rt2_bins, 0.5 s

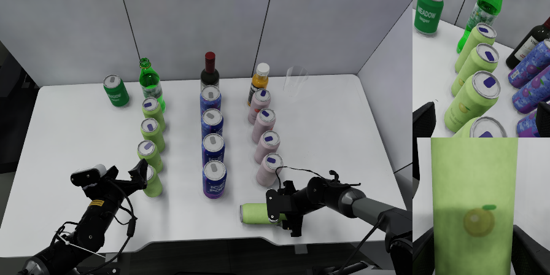R 178 -197 40, 0 26 -97, 100 -1 -1, 57. L 266 204 196, 88 -21 -43, 0 -90 44, 88. Camera -3 11 870, 46 -1 -89, -2 -100 0

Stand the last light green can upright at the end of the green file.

0 128 127 121 128 128 128 146 124 104 139 145 120 94 30
